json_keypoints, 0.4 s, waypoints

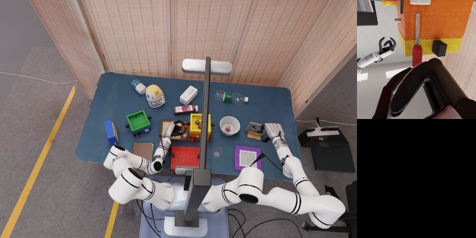R 351 -410 207, 12 41 -90, 99 -3 12, 29, tips -17 92 122, -33 117 147, -32 73 91, -46 74 76, -62 80 65. L 412 7 152, 27 -95 13, 96 27 -3, 14, tips 15 93 112, 41 109 144, 35 74 84, 48 75 70, 64 78 60. Camera -183 38 1301, 49 1 -87, 4 -100 1
{"right": {"points": [335.6, -459.2, 315.0, 326.0, -409.1, 203.6, 375.0, -410.5, 209.7], "thumb": [-17.0, 91.8, 122.3], "index": [-32.6, 116.8, 147.1], "middle": [-32.2, 73.4, 90.8], "ring": [-45.9, 74.1, 76.3], "little": [-62.1, 79.9, 65.5]}, "left": {"points": [379.4, 121.4, 137.2, 428.2, 11.5, 151.8, 395.9, 2.4, 152.8], "thumb": [14.6, 92.6, 111.7], "index": [41.1, 109.3, 144.3], "middle": [35.4, 74.1, 84.2], "ring": [48.4, 75.4, 69.9], "little": [64.3, 78.5, 60.0]}}

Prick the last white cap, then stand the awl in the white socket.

{"right": {"points": [335.8, -459.1, 315.0, 323.5, -409.0, 203.3, 377.5, -410.4, 210.0], "thumb": [-16.8, 92.2, 121.8]}, "left": {"points": [379.5, 121.7, 118.7, 421.6, 9.8, 133.4, 402.3, 4.5, 134.1], "thumb": [14.7, 92.5, 112.0], "index": [41.0, 108.9, 144.2]}}
